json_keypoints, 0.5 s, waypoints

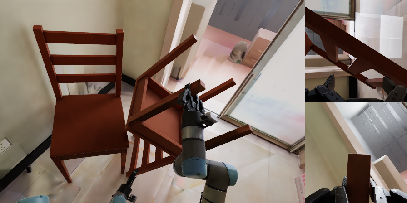R 494 -247 973, 98 -10 20, 2 -85 -53, 38. L 440 -103 223, 84 -50 -19, -16 10 -98, 87. Camera -10 8 1447, 66 -15 -74, -5 -99 16
{"right": {"points": [376.9, -235.7, 949.6, 493.3, -222.8, 988.7, 494.7, -271.8, 958.0]}, "left": {"points": [338.9, -42.6, 246.2, 431.3, -97.6, 170.6, 448.7, -108.5, 275.9]}}

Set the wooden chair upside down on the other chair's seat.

{"right": {"points": [382.3, -236.1, 945.0, 499.4, -238.3, 972.8, 499.9, -255.6, 962.0]}, "left": {"points": [399.0, -110.3, 342.3, 485.9, -173.8, 266.7, 502.2, -186.2, 372.3]}}
